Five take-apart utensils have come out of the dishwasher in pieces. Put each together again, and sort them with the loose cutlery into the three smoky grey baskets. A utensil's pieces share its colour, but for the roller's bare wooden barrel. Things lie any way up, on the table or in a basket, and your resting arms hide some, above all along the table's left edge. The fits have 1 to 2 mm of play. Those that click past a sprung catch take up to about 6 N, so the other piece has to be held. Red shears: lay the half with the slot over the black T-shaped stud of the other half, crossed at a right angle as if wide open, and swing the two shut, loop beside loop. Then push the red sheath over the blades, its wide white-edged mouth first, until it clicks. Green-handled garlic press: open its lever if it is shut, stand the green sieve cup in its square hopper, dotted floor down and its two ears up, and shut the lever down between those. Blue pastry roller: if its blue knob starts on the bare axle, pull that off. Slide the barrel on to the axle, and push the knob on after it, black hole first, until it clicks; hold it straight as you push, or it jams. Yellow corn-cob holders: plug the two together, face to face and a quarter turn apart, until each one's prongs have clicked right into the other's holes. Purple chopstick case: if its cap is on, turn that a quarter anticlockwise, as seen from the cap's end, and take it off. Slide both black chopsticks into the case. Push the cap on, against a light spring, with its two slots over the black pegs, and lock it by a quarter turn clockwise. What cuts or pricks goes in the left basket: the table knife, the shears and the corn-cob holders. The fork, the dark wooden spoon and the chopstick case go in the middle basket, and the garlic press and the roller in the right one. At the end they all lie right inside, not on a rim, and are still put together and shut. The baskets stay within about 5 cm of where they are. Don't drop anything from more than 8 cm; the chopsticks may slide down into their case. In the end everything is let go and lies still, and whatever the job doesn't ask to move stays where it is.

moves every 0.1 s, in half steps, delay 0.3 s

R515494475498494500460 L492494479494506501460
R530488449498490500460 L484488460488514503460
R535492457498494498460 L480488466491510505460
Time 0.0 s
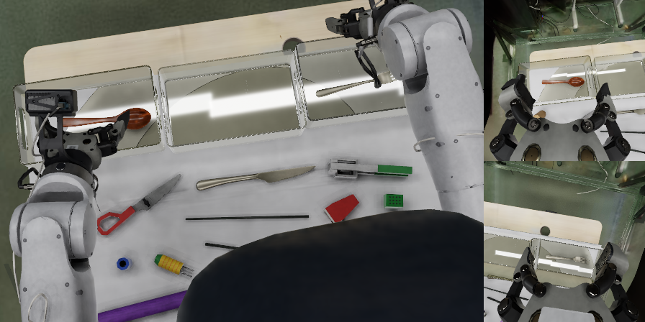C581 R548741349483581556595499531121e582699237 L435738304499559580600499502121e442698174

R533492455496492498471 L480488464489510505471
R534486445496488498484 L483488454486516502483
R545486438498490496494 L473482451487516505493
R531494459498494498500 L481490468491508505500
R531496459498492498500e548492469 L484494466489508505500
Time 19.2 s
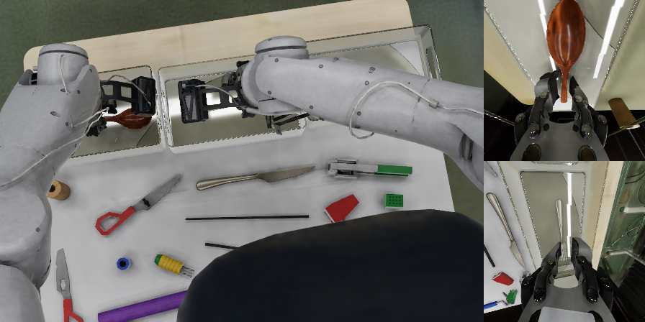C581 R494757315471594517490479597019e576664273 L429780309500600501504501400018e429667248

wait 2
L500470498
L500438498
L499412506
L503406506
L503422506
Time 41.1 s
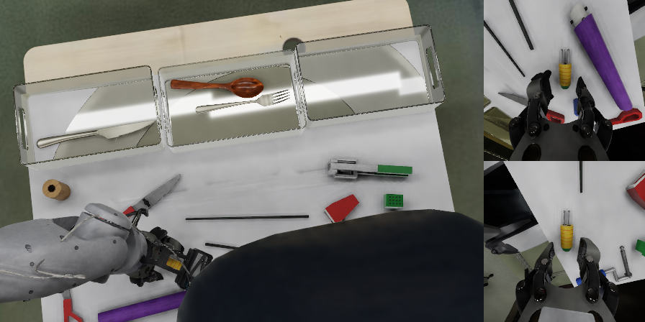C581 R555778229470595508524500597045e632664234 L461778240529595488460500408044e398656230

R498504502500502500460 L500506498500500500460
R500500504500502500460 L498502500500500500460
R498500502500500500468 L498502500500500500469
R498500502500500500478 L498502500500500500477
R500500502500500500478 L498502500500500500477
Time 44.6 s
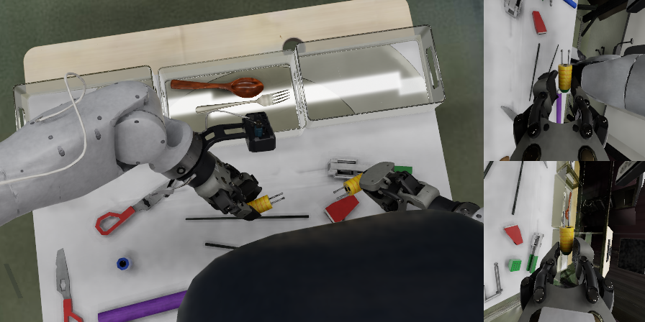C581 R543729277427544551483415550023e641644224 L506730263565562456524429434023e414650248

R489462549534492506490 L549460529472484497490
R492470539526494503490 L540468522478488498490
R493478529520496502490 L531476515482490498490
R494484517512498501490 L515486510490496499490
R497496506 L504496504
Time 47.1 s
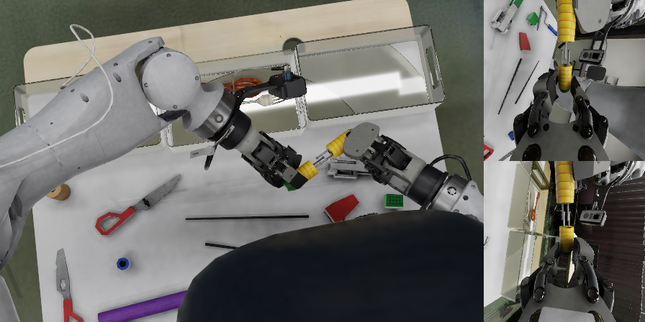C581 R535719287421525557485403521023e639648230 L519718270573548451531413461023e424653252

R500504496
R500504496
R500504496
R500504496
R500504496
R500504496
R500504496
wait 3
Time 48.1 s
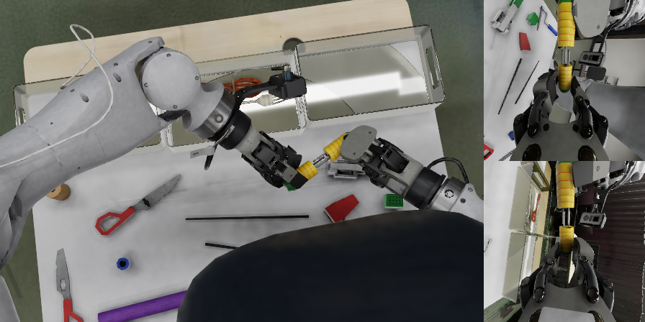C581 R535719286421525557484403521023e639649230 L519718270573548451531413461023e424653252

hold
R498500498500502502490
R495500493
R489500491
R487500491
R491500493
R496500496
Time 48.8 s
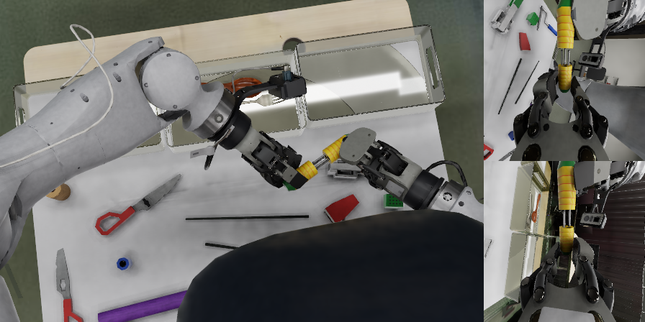C581 R534719285422524557485403521023e638649231 L519718270573548451531413461023e424653252

hold
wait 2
R494500495
R489500493
R485500490
R485500490
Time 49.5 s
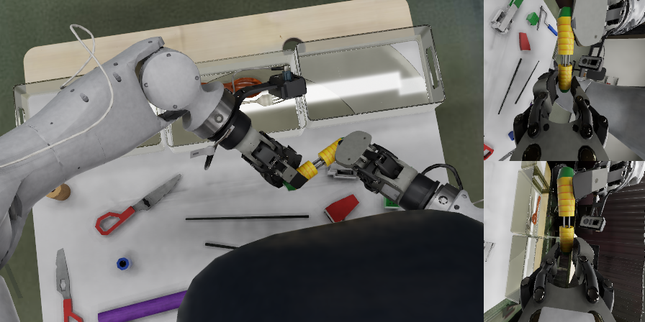C581 R533719284422524557485403521023e638650231 L519718270573548451531413461023e424653252

R487500491
R487500491500502502490
R489500491
R491498493
R494498495
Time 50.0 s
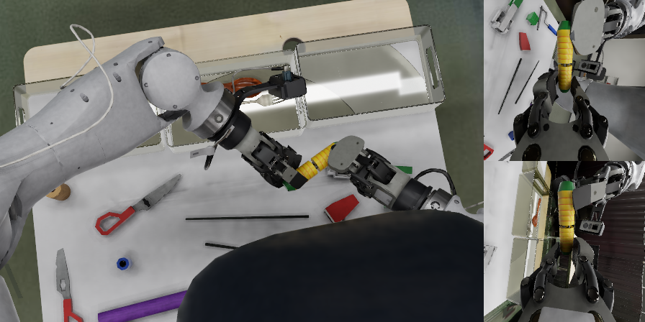C581 R530720282422524558486403521023e637651232 L519719270573548451531413461023e424653252

R496498498
R496498498
R496498498
R496498498
R496498498
R496498498
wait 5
R498500498500498500514
R498500498500498500514
R498498500500500500512
R504502504 L496502498
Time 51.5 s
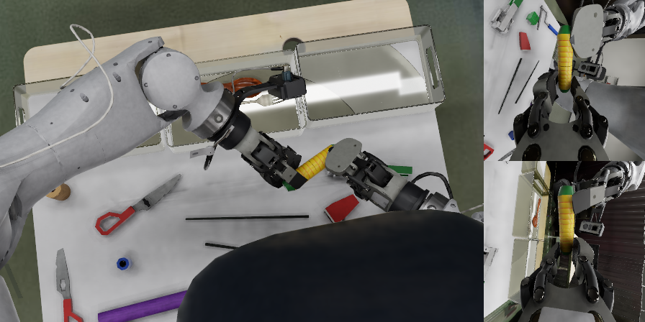C581 R529720282422524558486403522024e637652233 L519719270573548451531413461023e424653252

R504502504 L498502498
R506502505
R506502505
R506502505 L498502500
R506502505 L496502500
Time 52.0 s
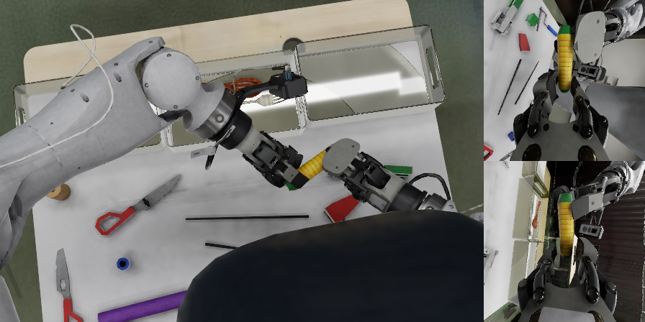C581 R528719280422524558487403521036e638651231 L519718270573548451531413461023e424653252

R525496489
R545490475
R552492469
R547494473
R530498485 L471512509508500505490
R514502498 L444520516515500510490
R506500503 L454514515511500507490
R504500502 L456512513509500507490
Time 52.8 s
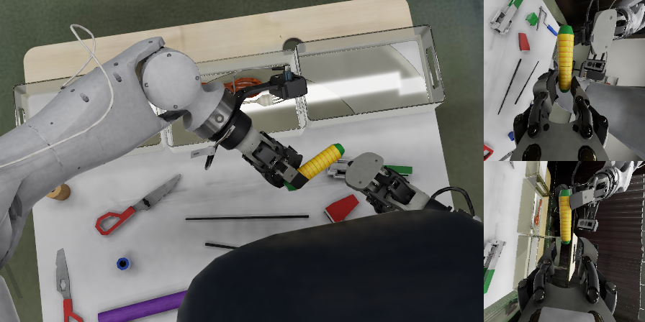C581 R537717274422524558486403522036e641646225 L515720271572551453533416457023e422652252

R504500502 L444520516513502509490
R504500502 L429522521515500512490
R504502502 L460512512510500505490e477500485
R504502502 L460512512510500505490e479504486
R504502502 L448518515513500507490
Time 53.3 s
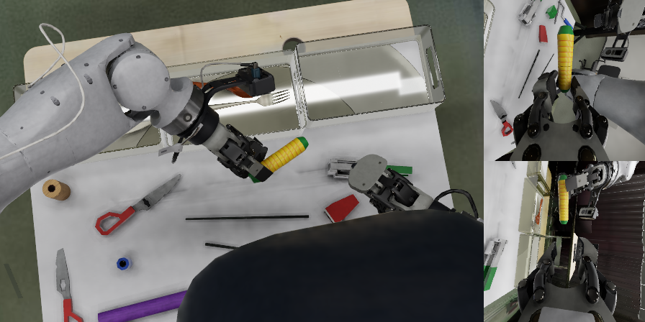C581 R537716274422524558486403522036e641645225 L501724275567562459539424448023e415649249

R504502502 L433522521515500512490
R504502502 L460510512507502507490
L462510512510502505490
L444518516513502509490
L429522521515500512490
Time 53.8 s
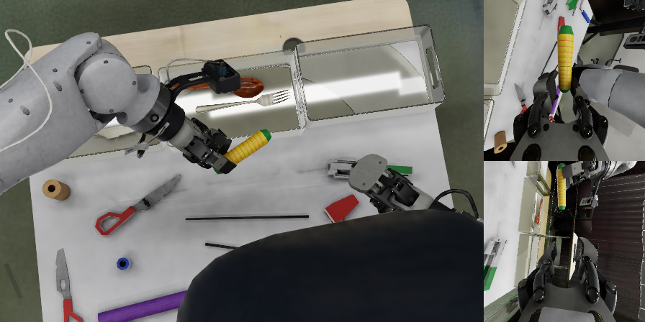C581 R537717274422524558486403522036e641645225 L490728279562570465543432440023e409647246

L460512512509500507490
L460512512507500507490e485506486
L448518516513502509490e482506482
L433522521515500510490
L463512510508500505490
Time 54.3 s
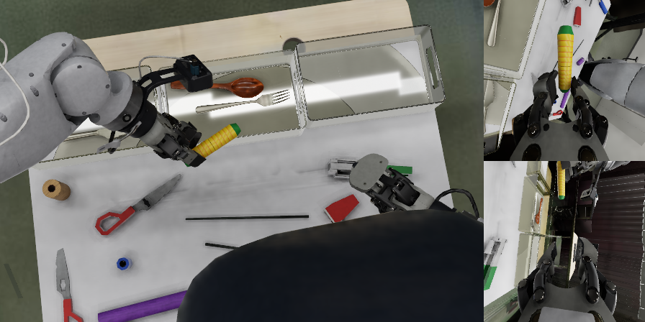C581 R537717275422524558486403521036e641645225 L478732282556578471546441434023e406646243

L461514510507502507490
L444520516513502509490
L429522523515500512490
L459512512507500507490
L460512512507502509490
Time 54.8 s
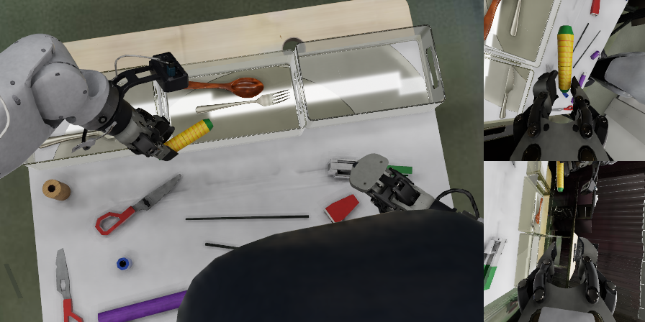C581 R537717275422524558486403522036e641645225 L463737287548585480550454426023e402646240

L444518518511504511490
L429522523515502512490
L457514511509500507490e490508485
L459514508507500507490e491510487
L448518516511502509490
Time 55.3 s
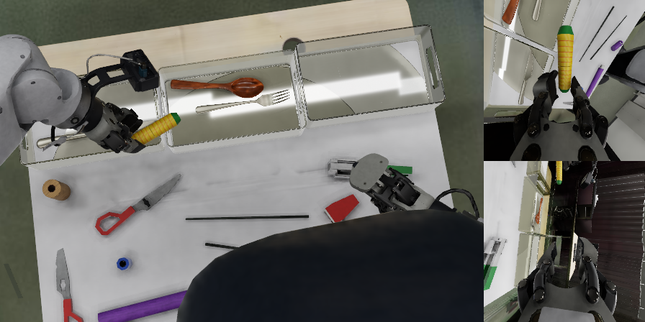C581 R537717275422524558486403522036e641645225 L449741291540591488552467421023e399645237

L432522519513502513490
L459514510507500509490
L459514508505500507490
L444520516511502511490
L428524518513502513490
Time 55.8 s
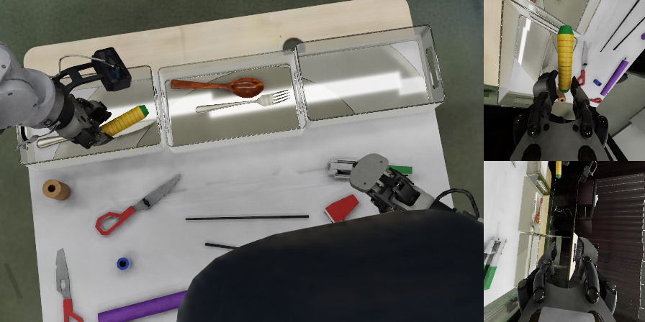C581 R537717275422524558486403522036e641645225 L437745295532594495552478418023e397646234

L459516508505502507490
L459516508505502509490
L446520516511502511490
L432524517513502513490
L455516507507500509490
